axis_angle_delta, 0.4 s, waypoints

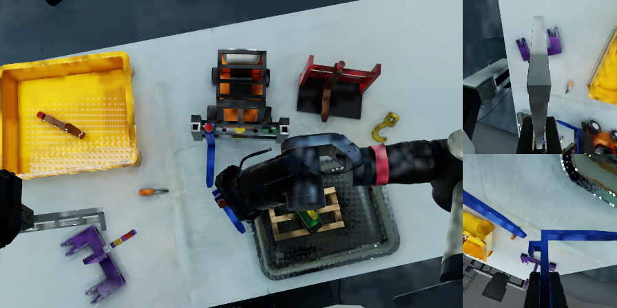R 252 26 139, -1 59 -81, -88 -38 -28, 9. L 267 365 325, -28 -18 -94, 96 4 -29, 10. Camera 172 24 992, 20 -4 -98, -19 -98 0

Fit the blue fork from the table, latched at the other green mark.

right position: 1.8 -2.4 0.6; rotation: -0.01 0.62 -0.78 26.1; gripper: 0.0
left position: 0.0 0.0 0.0; rotation: 0.54 -0.79 0.29 0.1; gripper: 0.0
